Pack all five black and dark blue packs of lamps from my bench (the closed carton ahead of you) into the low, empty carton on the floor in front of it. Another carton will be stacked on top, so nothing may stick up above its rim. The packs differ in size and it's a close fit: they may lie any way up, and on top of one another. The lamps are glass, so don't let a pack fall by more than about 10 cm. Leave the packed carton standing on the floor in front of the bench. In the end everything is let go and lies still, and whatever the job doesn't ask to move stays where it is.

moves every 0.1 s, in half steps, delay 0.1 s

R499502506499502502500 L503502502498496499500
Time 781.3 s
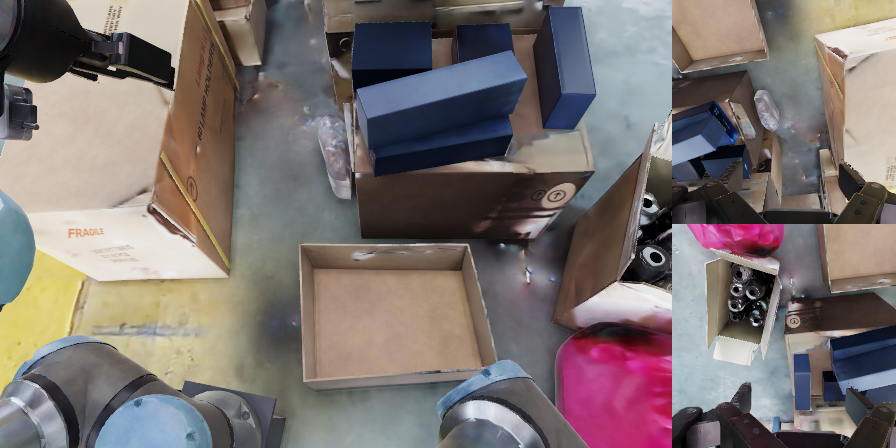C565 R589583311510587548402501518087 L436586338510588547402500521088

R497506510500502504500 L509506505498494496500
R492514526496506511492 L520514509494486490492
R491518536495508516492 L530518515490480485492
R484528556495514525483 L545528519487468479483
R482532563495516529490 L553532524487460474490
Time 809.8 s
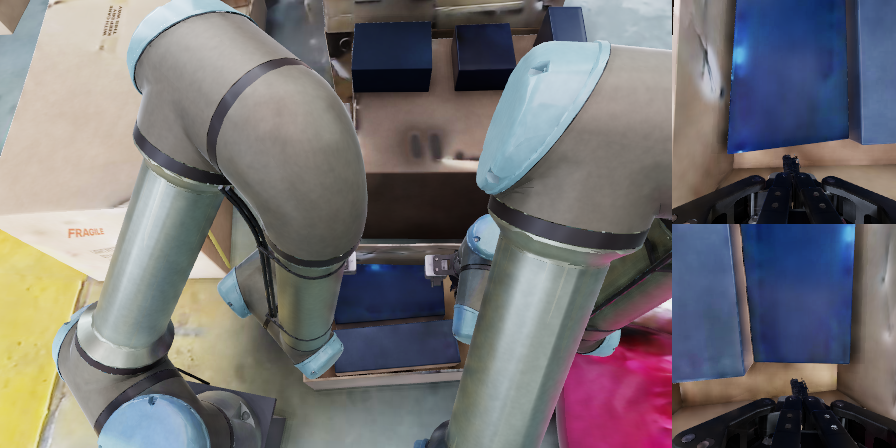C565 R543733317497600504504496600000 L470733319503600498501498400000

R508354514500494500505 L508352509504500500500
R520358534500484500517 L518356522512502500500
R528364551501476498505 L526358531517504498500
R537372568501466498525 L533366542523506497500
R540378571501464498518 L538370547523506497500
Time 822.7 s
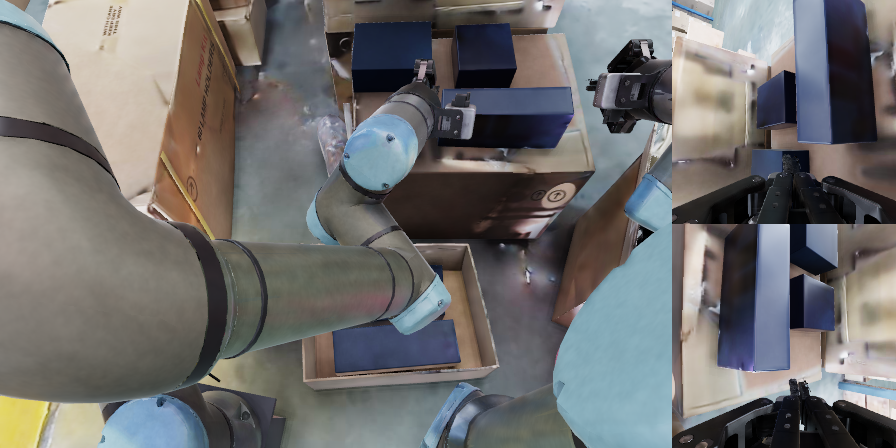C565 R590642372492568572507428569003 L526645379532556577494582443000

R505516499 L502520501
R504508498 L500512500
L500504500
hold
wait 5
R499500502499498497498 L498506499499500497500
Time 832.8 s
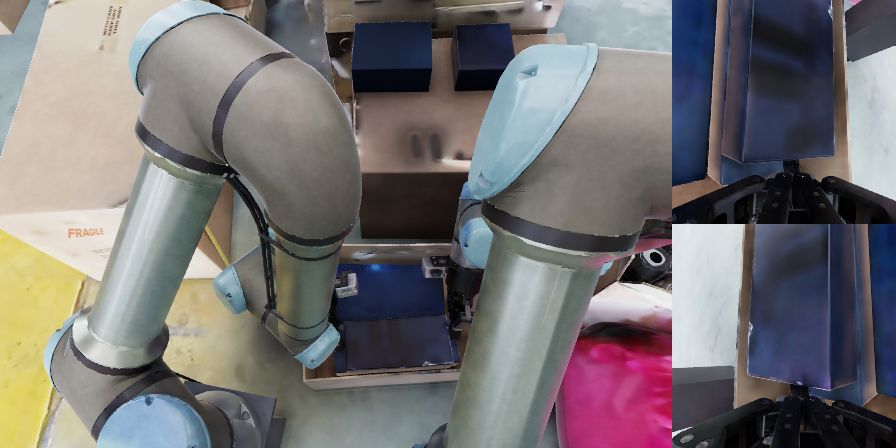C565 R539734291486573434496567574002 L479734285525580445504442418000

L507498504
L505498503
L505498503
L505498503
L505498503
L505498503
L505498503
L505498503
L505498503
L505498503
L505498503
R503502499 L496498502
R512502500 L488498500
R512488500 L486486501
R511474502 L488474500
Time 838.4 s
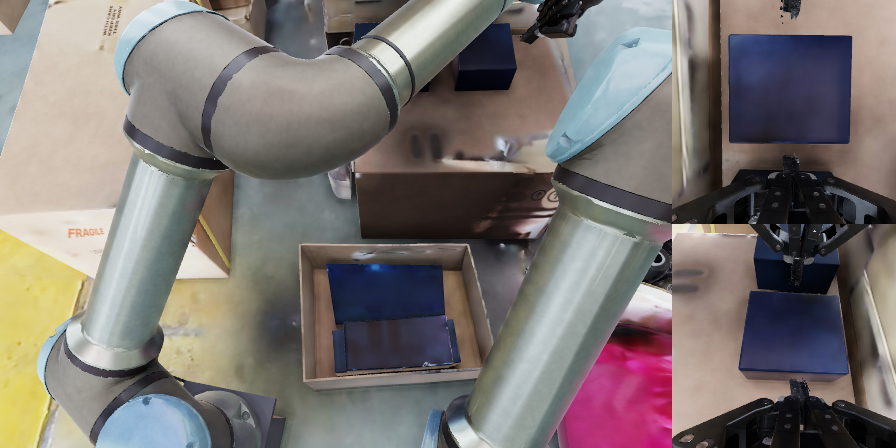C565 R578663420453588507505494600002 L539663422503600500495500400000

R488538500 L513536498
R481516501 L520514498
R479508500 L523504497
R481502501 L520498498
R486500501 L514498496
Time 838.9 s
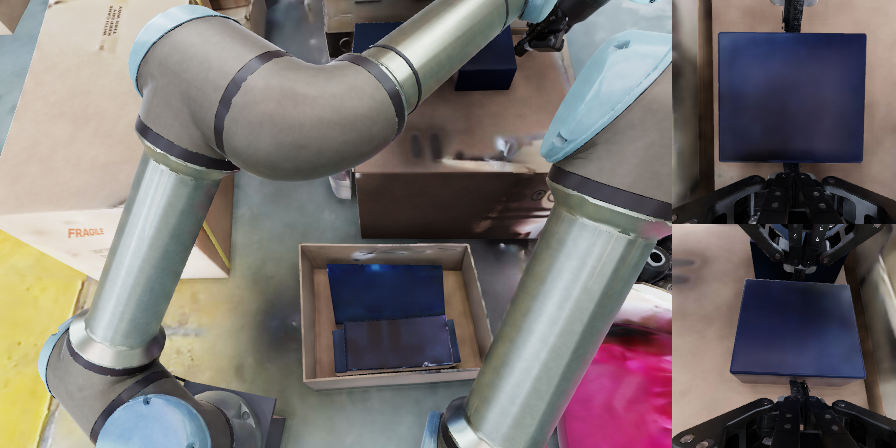C565 R575670420453588507505494600002 L542669422503600500495500400000

R488492500 L514494496
R486488501 L515488495
R486474501 L515474495
R486462501 L515462495
R487454499 L516452496
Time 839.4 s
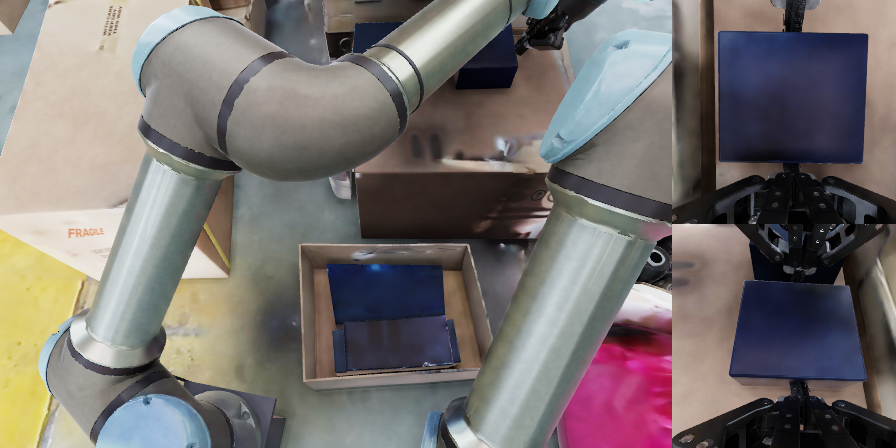C565 R575668420453588507505494600002 L542667422502600500495500400000

R486452501 L516450496
R486462501 L516460496
R486472501 L515470495
R486486501 L515482495
R486490501 L515488495
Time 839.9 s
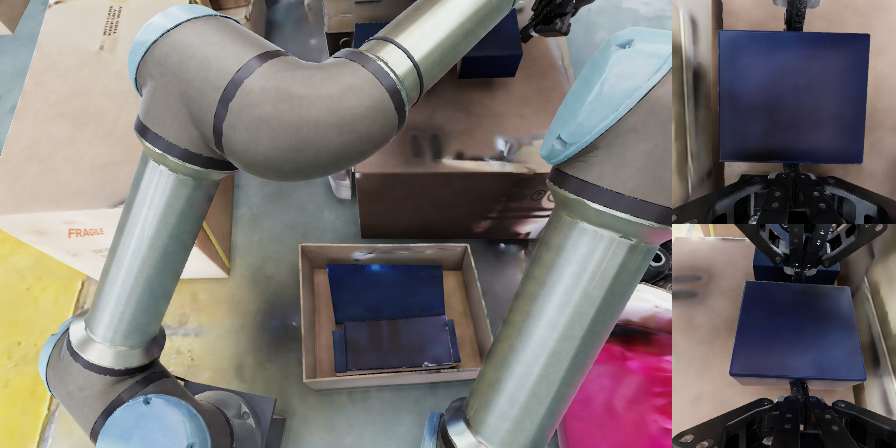C565 R575661420453588507505495600002 L542660422502600500495500400000

R486494501 L515490495
R486494501 L515492495
R486494501 L515492495
R486494501 L515492495
R486494501 L515492495
R486494501 L515492495
R486494501 L515492495
R486494501 L515492495
R486494501 L515492495
R486494501 L515492495
R486494501 L515492495
R486484501 L515482495
R487476502 L515474495
R485450498 L510448490
R481432493 L508430486
R469420478 L495418472501500498500
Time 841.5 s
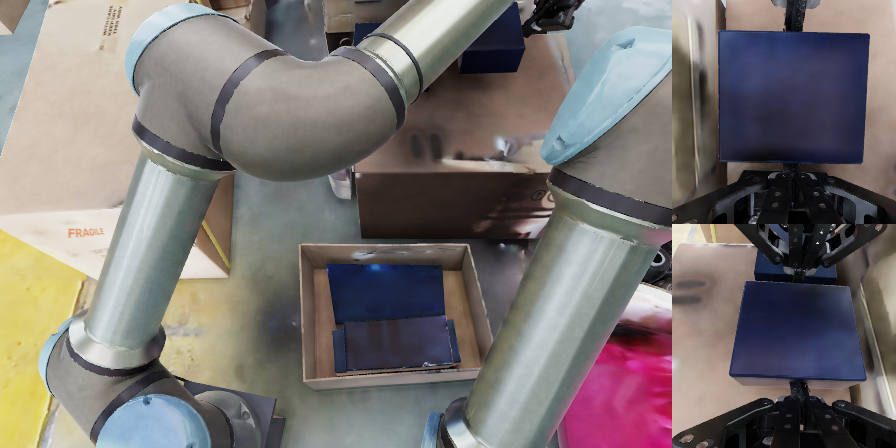C565 R575656420453588507505495600002 L542655421502600500495500400000

R459422467 L486422460
R441442443500496500498 L466442434501498498500
R430460430 L455460421
R417486408 L441484402501498498500
R412498401501496503498 L434496395501498498500
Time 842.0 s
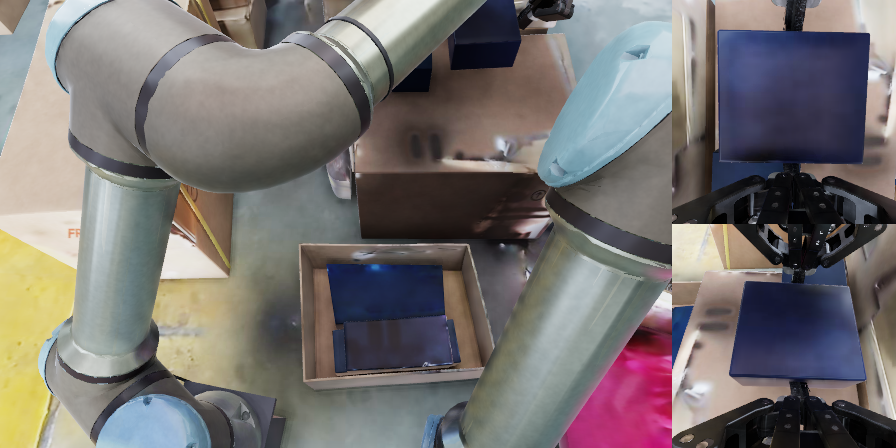C565 R566643409454588507504495600002 L533643410501600500497500400000

R405508392 L427506386
R404506394501494503498 L426504388499496497500
R405506392 L426506388
R406508395500494500498 L426506388502496497500
R407508393 L426506388
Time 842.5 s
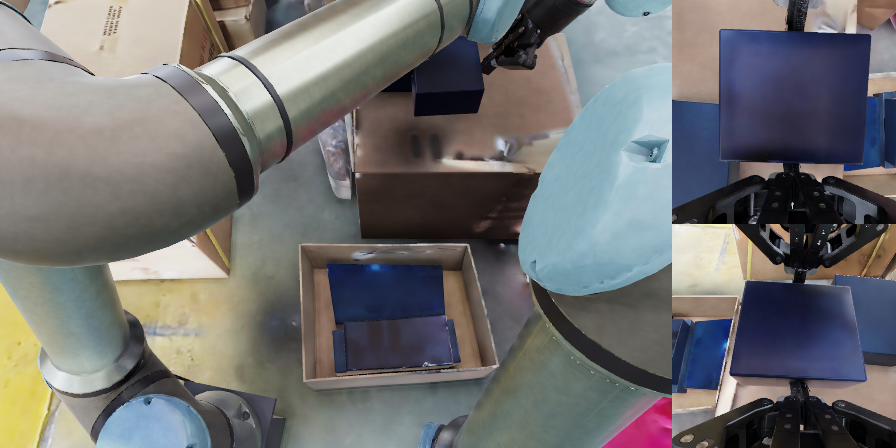C565 R547645385453588505501495600002 L514645385501600499500499400000

R407508393500494500498 L424506387501498498500
R408514392 L426512388499498497500
R409520394502494501498 L425518390499496497500
R412534396 L428530392
R414542397 L429538395501498498500
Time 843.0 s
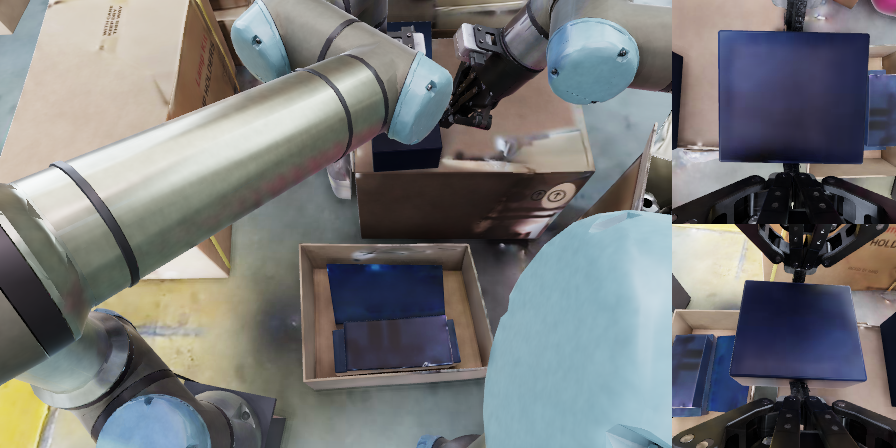C565 R528649361454588504498494600002 L495648360502600500502500400000

R418558402499496502498 L434556402501498498500
R421566408 L436564408
R429582415 L442580416502498497500
R431592419 L446588421
R440604428502498501498 L455600430501498498500
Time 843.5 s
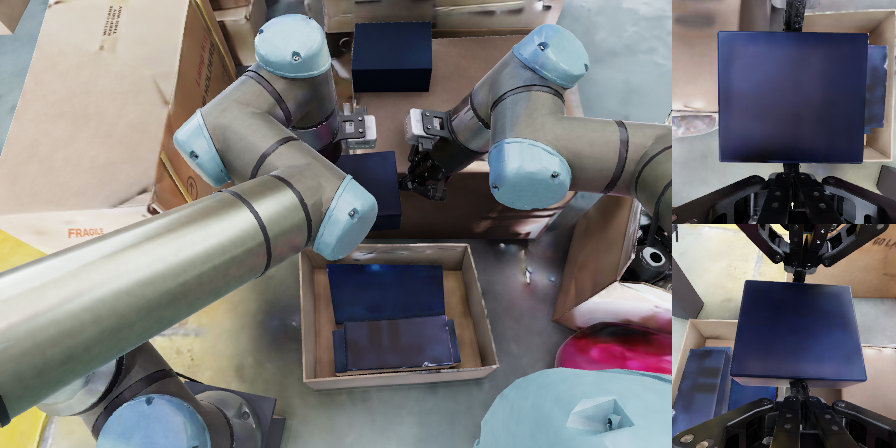C565 R511664340453588503496494600002 L478664338502600500504500400000

R443610435 L457606434
R452616443499496502498 L465612445
R455620446 L467618449501498498500
R461622455 L475620460
R465620461 L479618465
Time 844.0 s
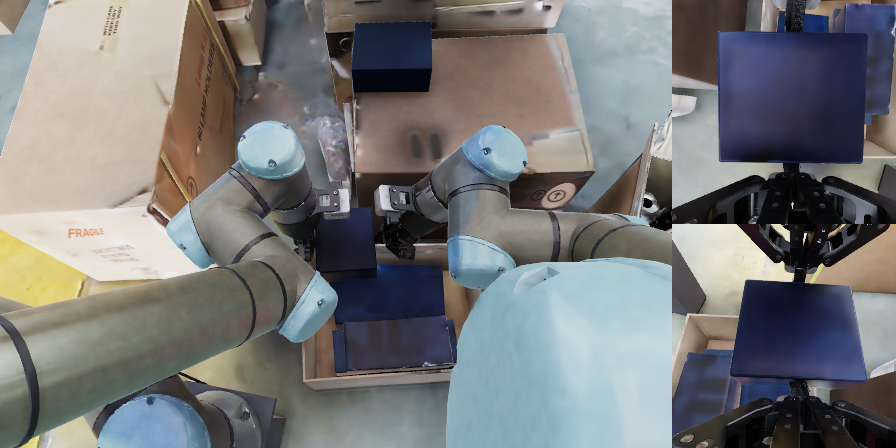C565 R501690327453588503495494600002 L468689325501600500506500400000

R477602475 L490600481
R484586484 L498584487
R491558492 L505556496
R492540493 L505538499
R493516496 L506514501
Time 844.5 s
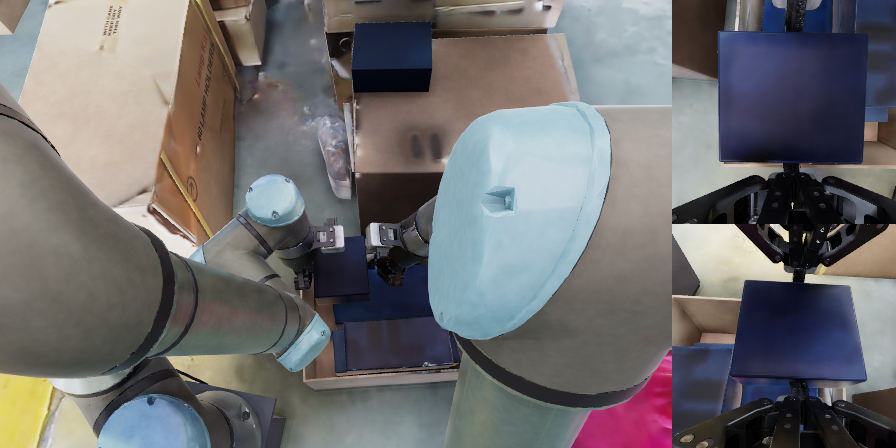C565 R498710323453588502495494600002 L465709321501600500506500400000

R495506497 L508504502
R495498497 L508496502
R495498497 L508496502
R495498497 L508496502
R495498497 L508496502
R495498497 L508496502
R495498497 L508496502
R495498497 L508496502
R495498497 L508496502
R495498497 L508496502
R495498497 L508496502
R495498497 L508496502
R493508496 L508506502
R493518496 L508516502500502496500
R492544493500502500498 L508542502
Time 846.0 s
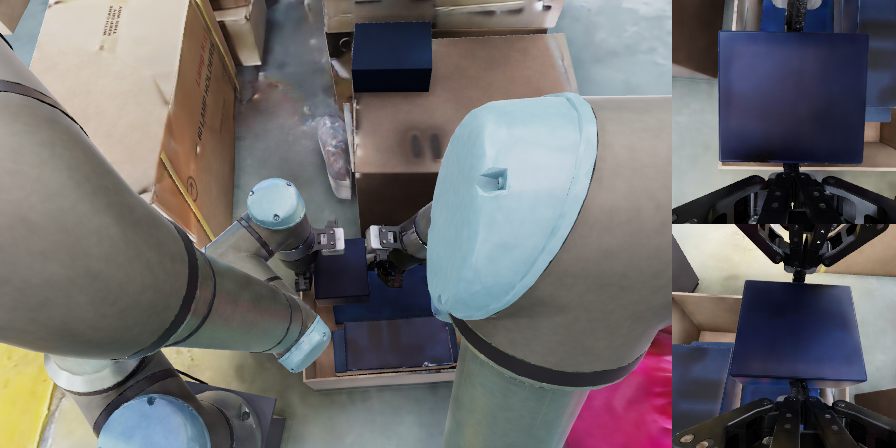C565 R498712323453588502495494600002 L465712321501600500506500400000

R492564493 L508560502500504496500
R494582494 L507580500
R495586497 L506584501
R497572498 L506572501
R498554499 L506554501
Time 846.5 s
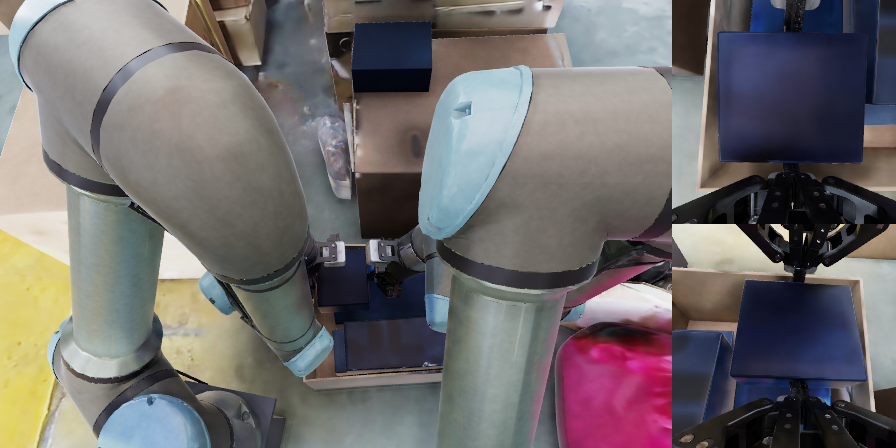C565 R497728322454589503496494600002 L465727320502600500504500400000

R498534499 L506532501
R498526499 L506524501
R497514498 L506512501
R497506498 L506504501
L506498501
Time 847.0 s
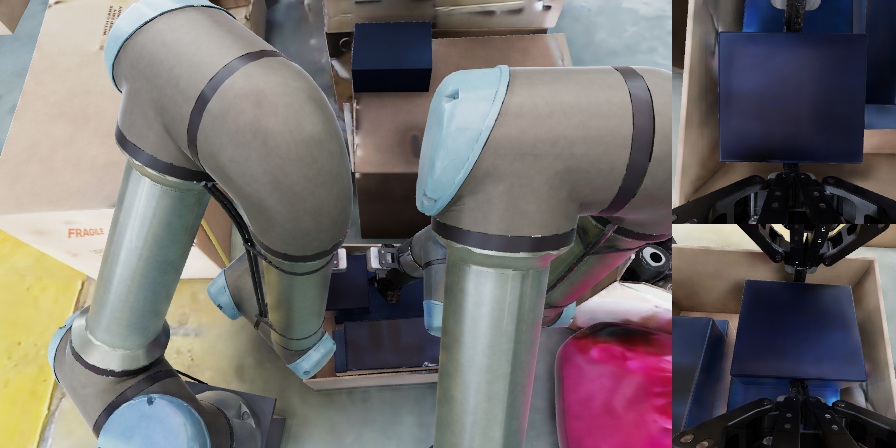C565 R497735322454589503496495600002 L465734320502600500504500400000

L506498501
L506498501
L506498501
L506498501
L506498501
L506498501
L506498501
L506498501
L506498501
L506498501
R504498500 L499498502
R513500501 L493500500
R515488502 L491488499
R511476502 L492476498
R504442500 L498442499
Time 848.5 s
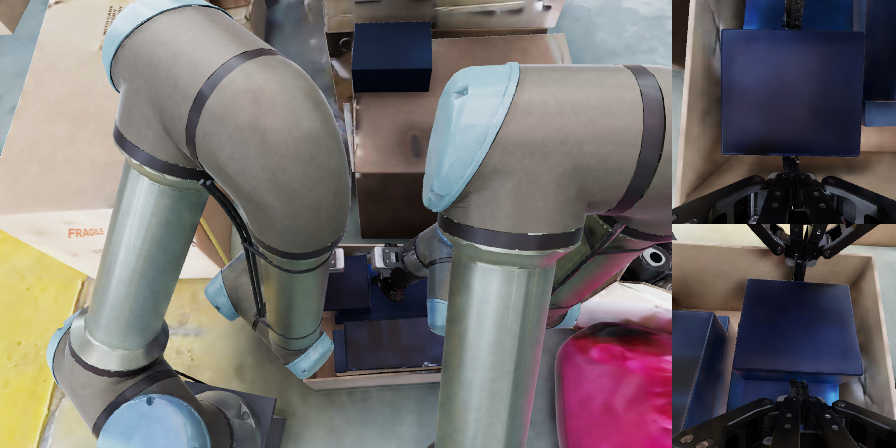C565 R499734322453588503496495600002 L464734320503600500504500400000

R503422499 L500420500
R503388506 L503388506
R504374514 L504374514
R513362537500502496498 L509364540
R521368556500502493498 L514368559502502497500
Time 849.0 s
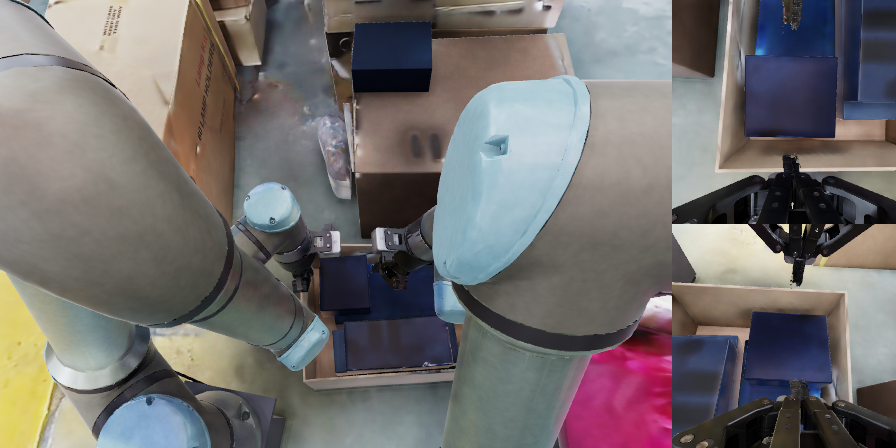C565 R500713324453588503496495600002 L464712322503600500504500400000

R530374580502502489498 L521376584
R532382588500502488498 L522382591501502494500
R536386594501504487498 L523388601501502494500
R537388595499504486498 L521390600500504493500
R539392601501504487498 L523396605501504494500
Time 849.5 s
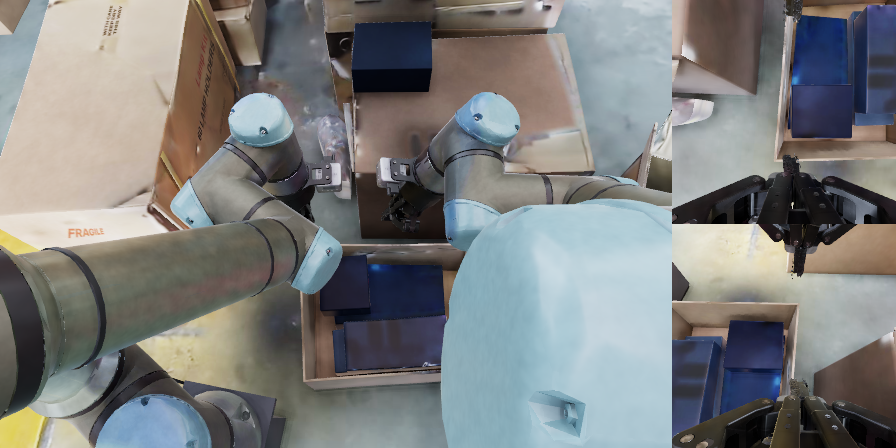C565 R507685342461592503498495600002 L468685341506600501502500400000

R540398604499502486498 L524400611501504494500
R542408612499504486498 L526410619501504494500
R544416615497504485498 L527416622500504493500
R546428621497504485498 L528430624500504493500
R546436621498504483498 L528436627500504493500
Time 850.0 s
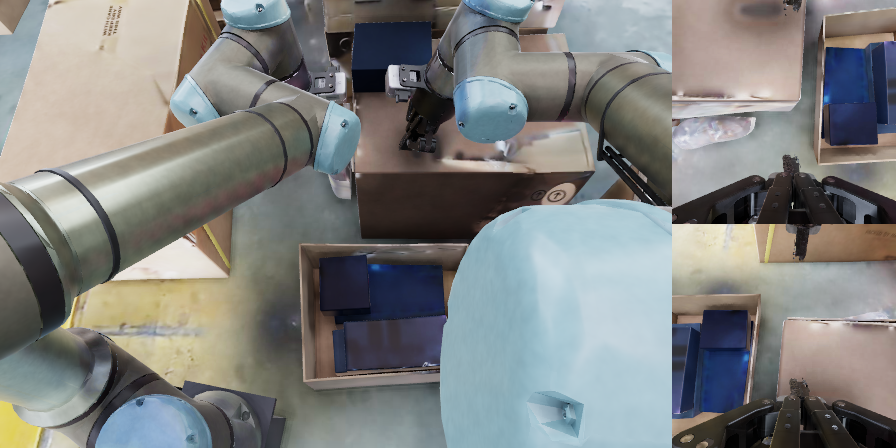C565 R516663367472596503500496600002 L474664367511599501499501400000

R547450624498504483498 L528450632501504494500
R547456626498506483498 L529456634501504494500
R550468630498504483498 L530468637500504493500
R550474633497504482498 L530474640500504493500
R550488630496504484498 L530486637500504493500
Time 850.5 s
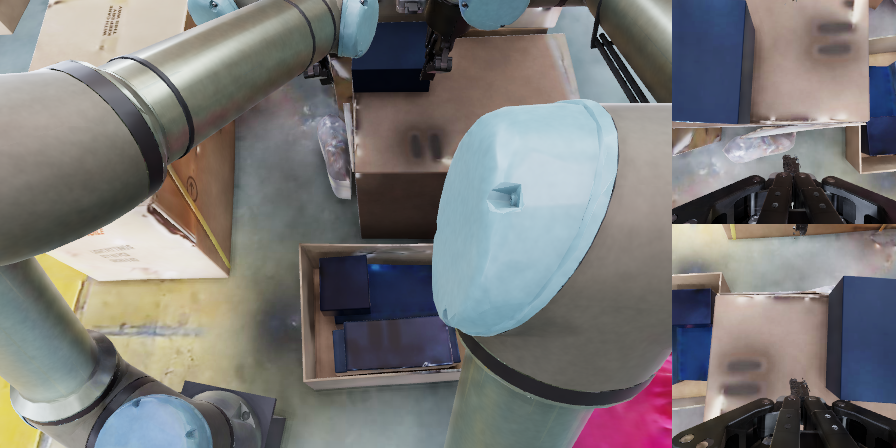C565 R528653396485599503503498600002 L481653398516599500496501400000

R548494629496506484498 L529494634500504493500
R540512606498504487498 L523510612499504495500
R533522586498504487498 L519520592
R519532548500502493498 L510528552
R510530527 L505528528
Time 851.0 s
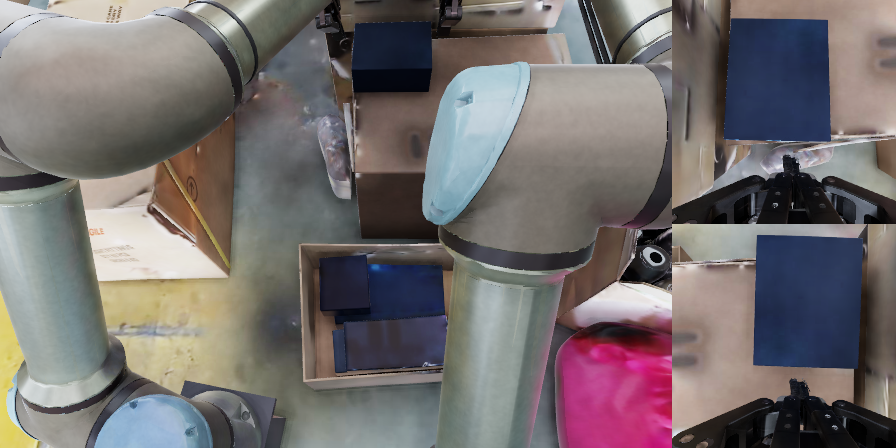C565 R537654421496600501507499600002 L486655424520598499493501400000

R501520505 L500518504
R499510502 L501508503
hold
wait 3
R501510498 L502510501
R504520498 L502518501
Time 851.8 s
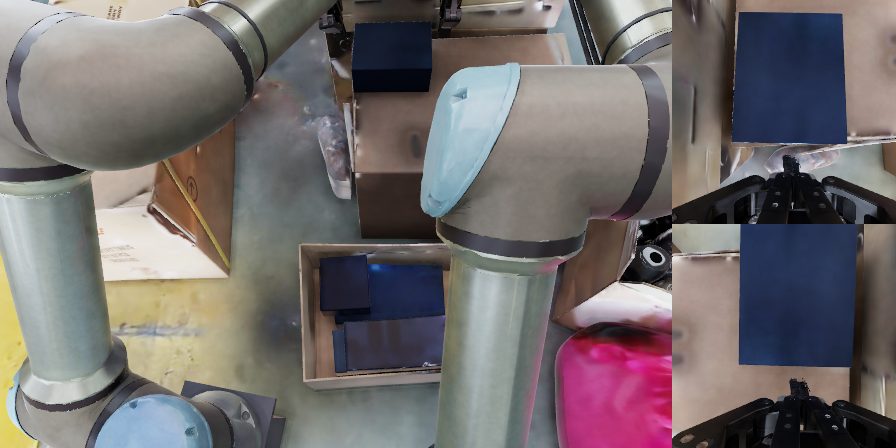C565 R538657423497600501507499600002 L487657426520598499493501400000

R504538498 L502538501
R503550499 L501552498
R494544499 L508544498
R488526500 L515528497
R483508502 L520510498
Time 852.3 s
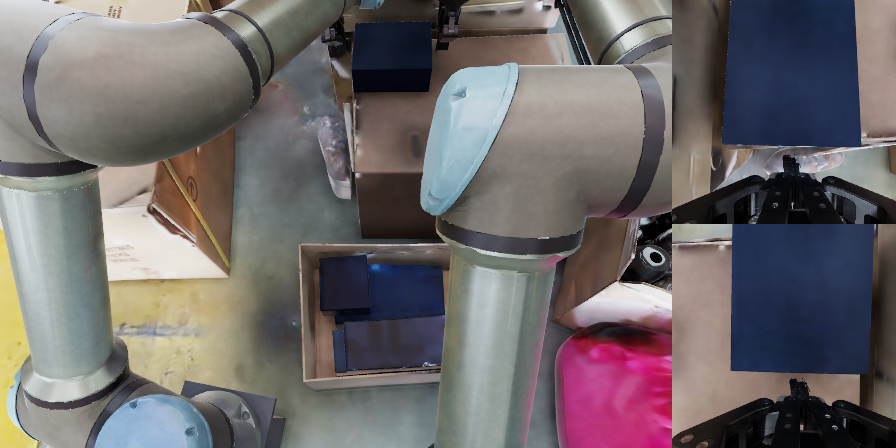C565 R537665422497600501507499600002 L487665426520598499493501400000

R483504502 L520506498
R486500501 L515500497
R488500500 L514498499
R487496499 L513492498
R487490499 L513488498
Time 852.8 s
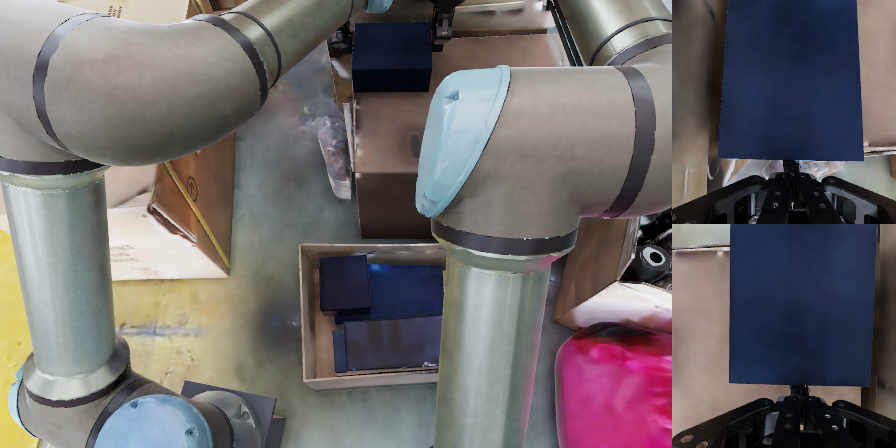C565 R535666423497600501507499600002 L490666426519598499494501400000

R487476499 L513474498
R488462500 L514458499
R487452502 L514448499
R488452500 L514448499
R488462500 L514458499
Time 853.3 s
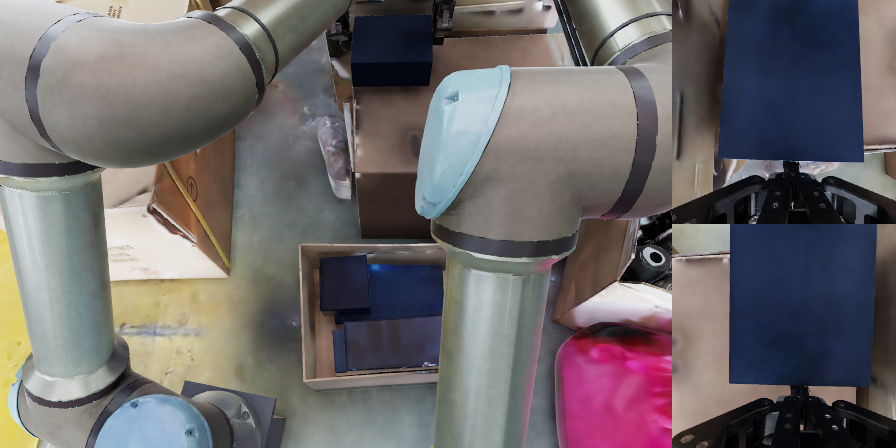C565 R535660422497600501507500600002 L490661426519598499494500400000

R488472500 L514468499
R488484500 L514480499
R488488500 L514486499
R488492500 L514490499
R488494500 L514490499
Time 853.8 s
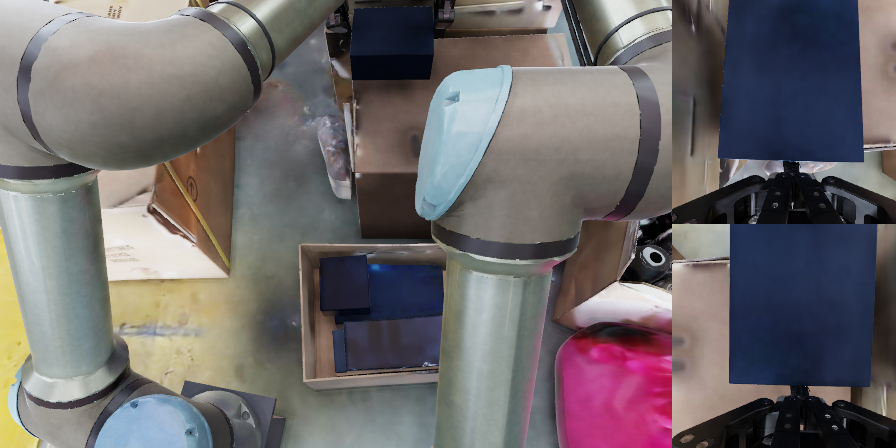C565 R535656422498600501507499600002 L490657426519598499494500400000

R488494500 L514490499
R488494500 L514492499
R488494500 L514492499
R488494500 L514492499
R488494500 L514492499
R488494500 L514492499
R488494500 L514492499
R488494500 L514492499
R488494500 L514492499
R489494491 L516492488
R489494482 L516492479
R493494457 L518492453
R497494441499498502498 L522490434
R502494409499496502498 L525490401502498497500
R504494394 L526490386
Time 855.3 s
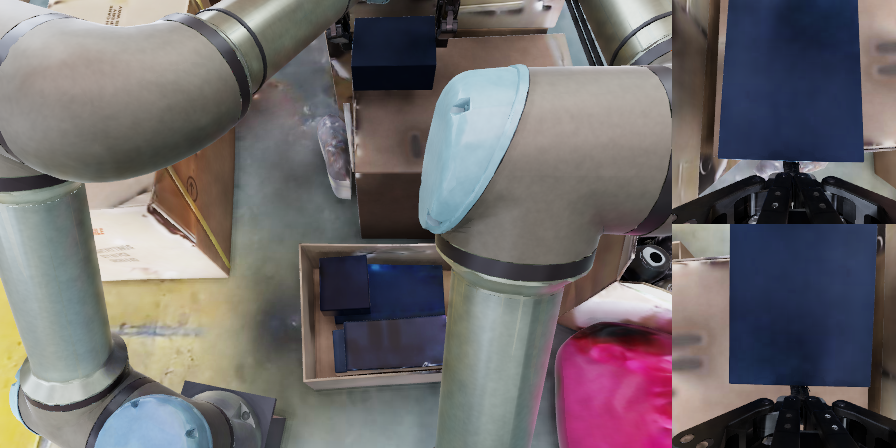C565 R536656414498600500507500600002 L490657417519598499494500400000

R506494374502494501498 L528492366501496498500
R507494372 L528492364
R509494369501494503498 L528492359499498497500
R510496367 L528492359500498496500
R509494369501494503498 L527490361500496496500
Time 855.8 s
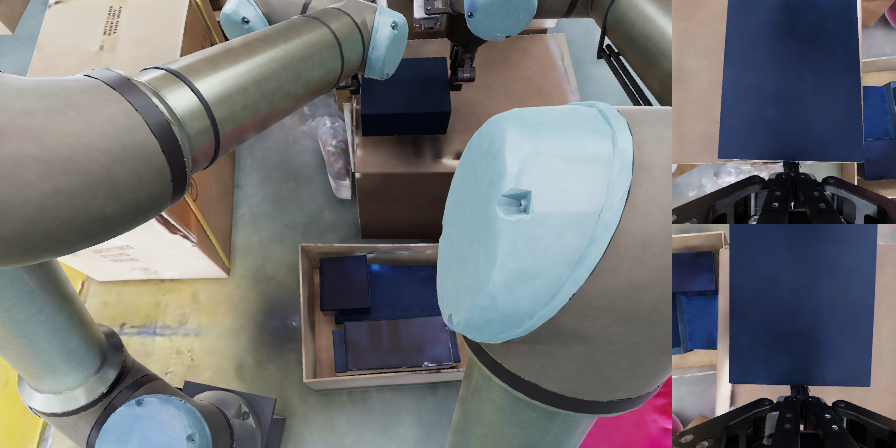C565 R539656386498600500504500600002 L494657387519598499497500400000

R509496369 L525492360
R509498369500494500498 L524494362501496498500
R510500367 L525496360
R509510369500494500498 L524506362501496498500
R509520372 L525514364
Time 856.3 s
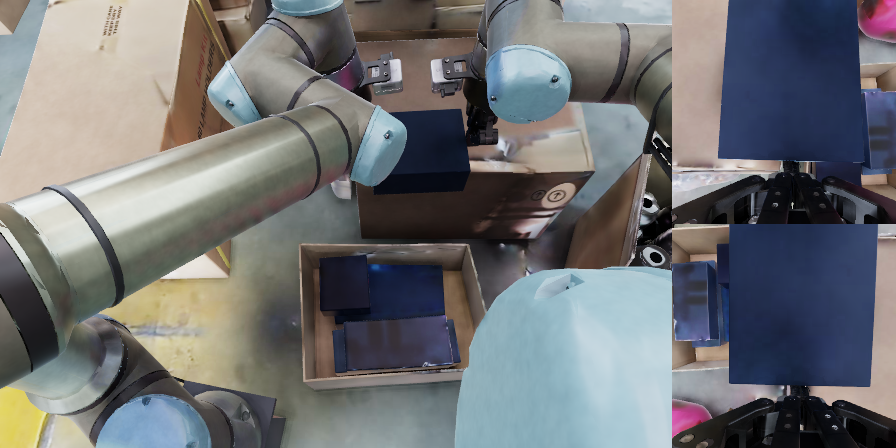C565 R543656355498600499500501600002 L497657355519598500501499400000

R509542376501494503498 L524538371502496497500
R511556381 L522552377
R507584400 L519578398
R505598415500498500498 L518592413
R502618441 L514614439501498498500
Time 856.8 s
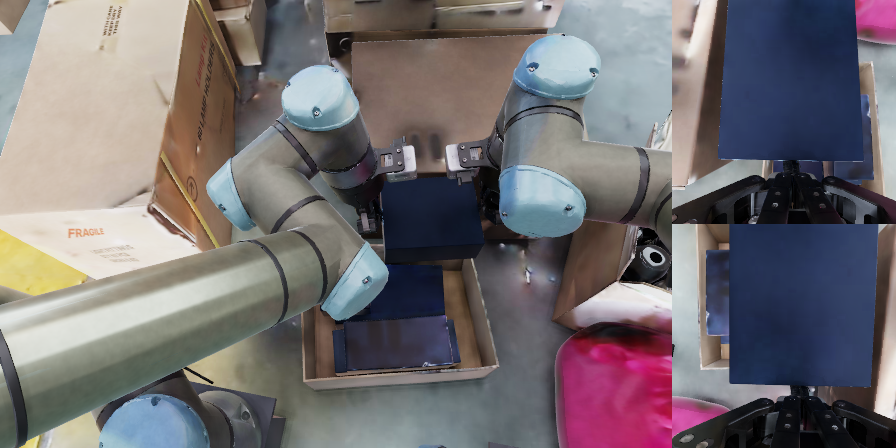C565 R546669329498600500497500600002 L501670328520598501503500400000

R500626456 L513622454
R498630476 L511626476
R496626484 L511622485
R496608491 L508602493
R495590493 L509584496
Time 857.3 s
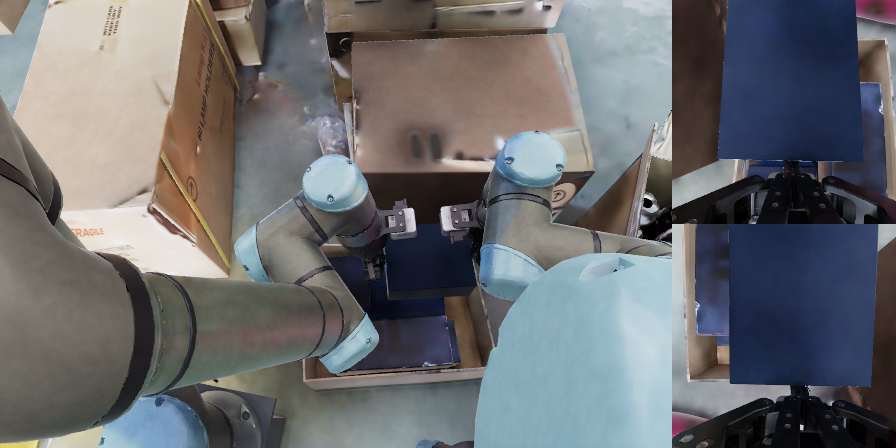C565 R547697321499600500497500600002 L502698320520598501504500400000

R495558497 L510552499
R495540497 L509536501
R494518499 L509512501
R494508499 L509502501
R494500499 L509494501
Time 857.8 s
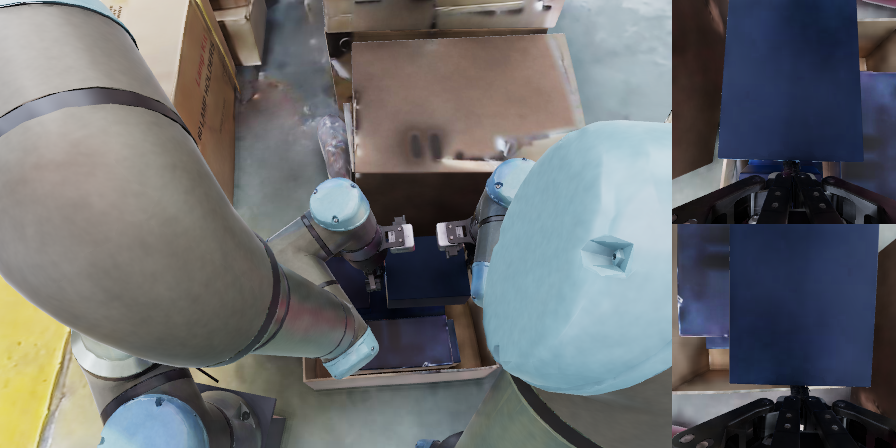C565 R547708321499600500497500600002 L502709319519598501504500400000

R494500499 L509494501
R494500499 L509494501
R494500499 L509494501
R494500499 L509494501
R494500499 L509494501
R494500499 L509494501
R494500499 L509494501
R495500501 L509494501
R495500501 L509494501
R495500501 L509494501
R494500499 L508494502
R494500499 L508494502
R492508498 L509502501
R492516498 L510510499
R491534495 L508530498
R491548495 L509542496
R491560495 L508554498
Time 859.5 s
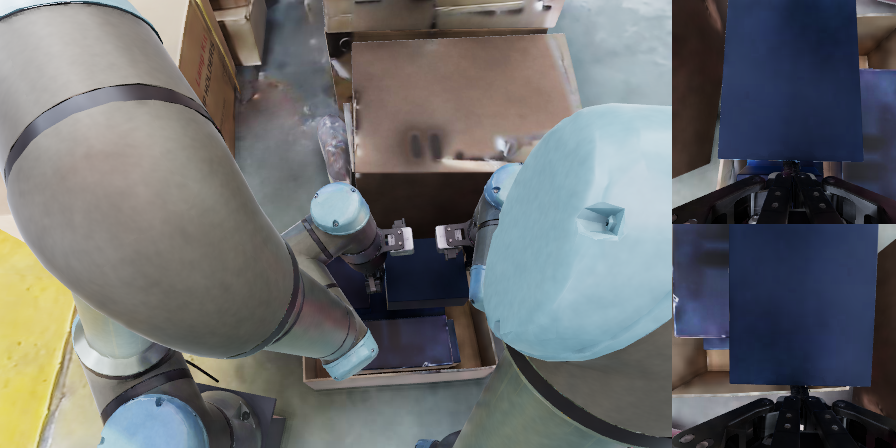C565 R546712320499600500497500600002 L502713319519598501504500400000

R492562498 L510556499
R494562499 L509558501
R496562500 L508558502
R497552501 L508548502
R497542501 L508538502
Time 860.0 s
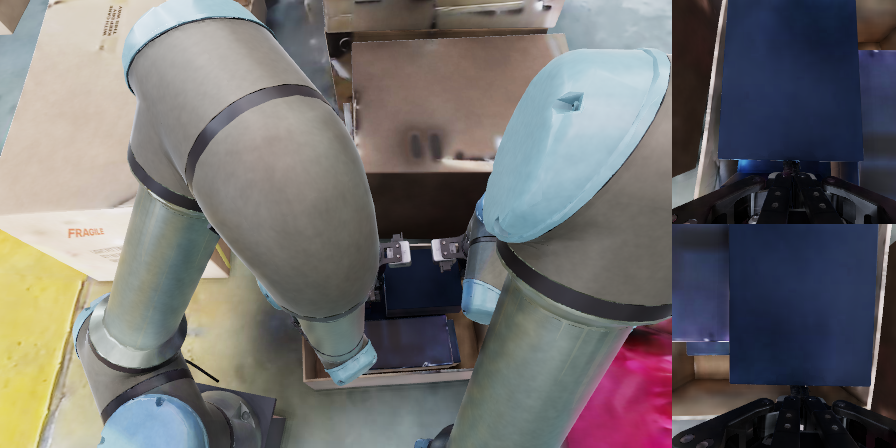C565 R546725320499600500497500600002 L501726319519598501504500400000

R497528501 L506524501
R496522500 L506518501
R496510500 L506508501
R497504501 L508502502
L508496502
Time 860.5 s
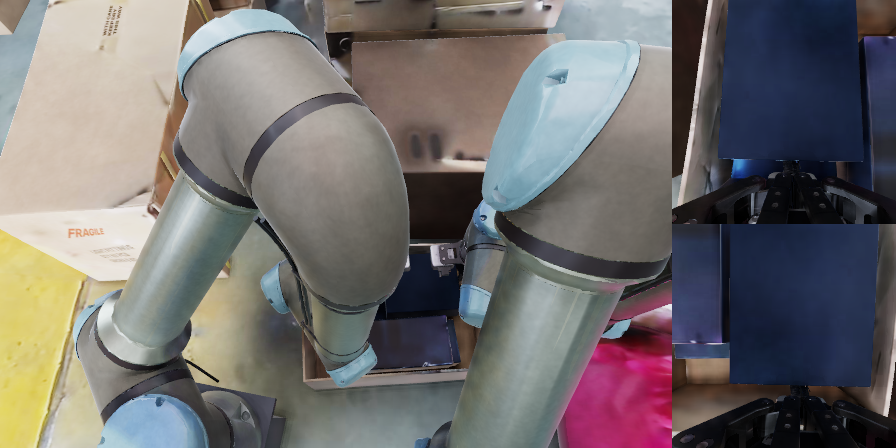C565 R546731320498600499497500600002 L501732319520598501504500400000

R496500502 L508496502
R495500501 L506496501
R495500501 L506496501
R496500500 L506496501
R496500500 L506496501
R496500500 L506496501
R496500500 L506496501
R496500500 L506496501
R496500500 L506496501
R496500500 L506496501
R503500502 L499496502
R511500502 L491498499
R511488502 L488486500
R509476501 L489478498
R503446502 L496446500
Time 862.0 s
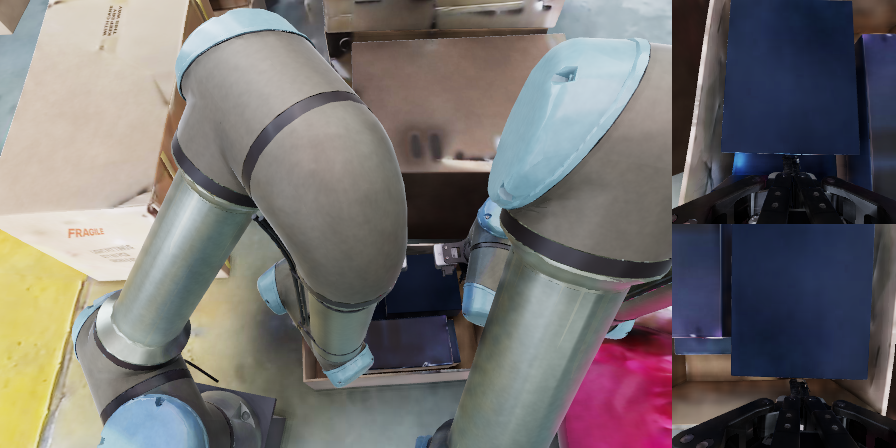C565 R548730320498600499497500600002 L500731319520598501504500400000

R503426502 L500426500
R504394505502500501515 L496392502500500500517
R509378505502500501515 L492378507500500500517
R517368510502500501540 L484366512501500498540
R523372516500500500536 L479370516501500498537
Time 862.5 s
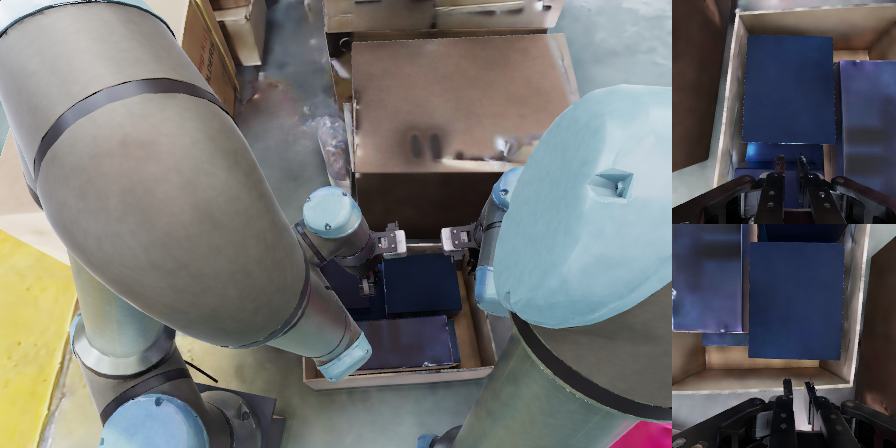C565 R549709320497600500496500600016 L499711319520598501504500400015

R527390518500500500540 L477388517501500498540
R525404517500500500540 L478404518500500500540
R519436511500500500540 L484438512500500500540
R514456508500500500534 L491456508500500500534
R507482504500500500522 L496482502501500498522
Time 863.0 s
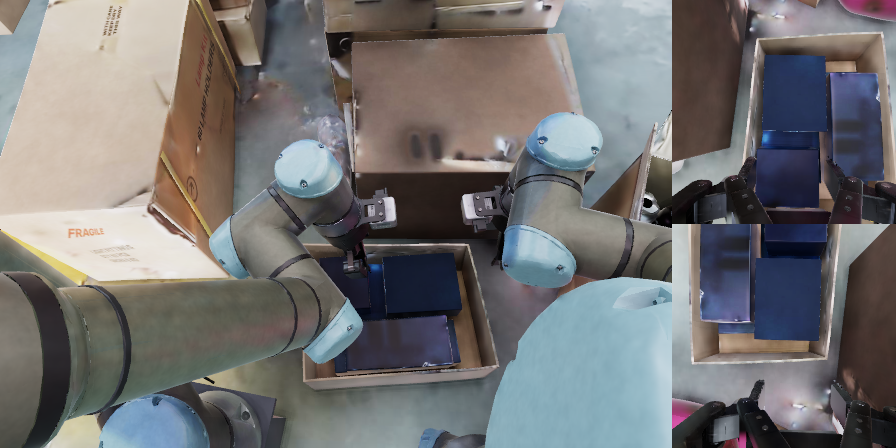C565 R554688323497600499496500600071 L494689322520598501504500400072

R503490502500500500511 L499490502501500498510
hold
hold
hold
hold
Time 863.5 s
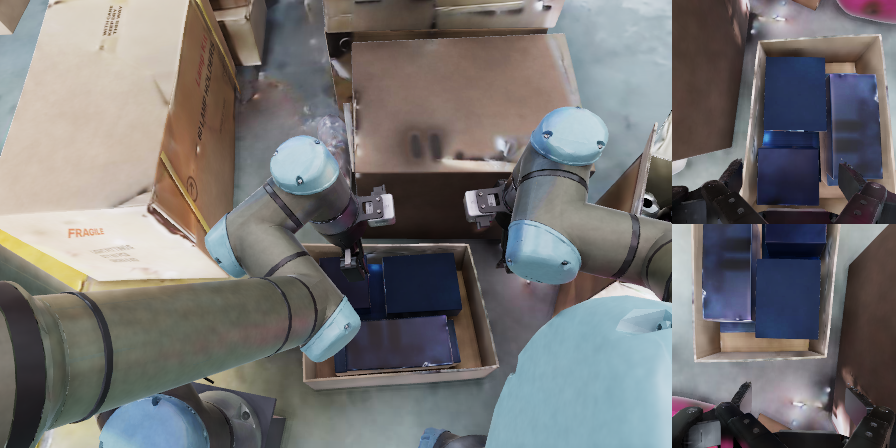C565 R554687324497600499496501600087 L494688323521598501504500400087

hold
hold
hold
hold
hold
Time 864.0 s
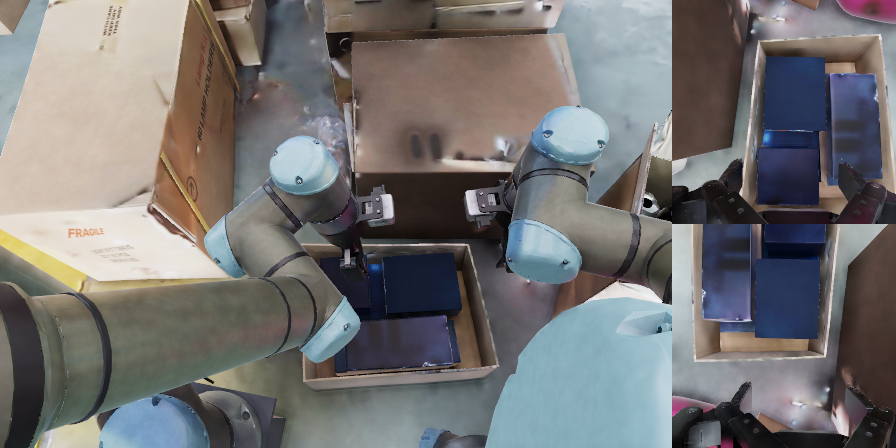C565 R554686324497600499496501600087 L494687323521598501504500400087

hold
hold
hold
hold
hold
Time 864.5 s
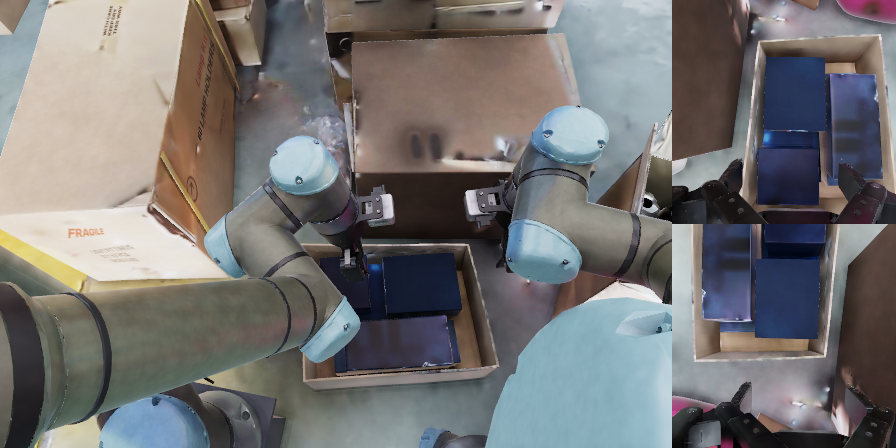C565 R554686324497600499496501600087 L494687323521598501504500400087

done
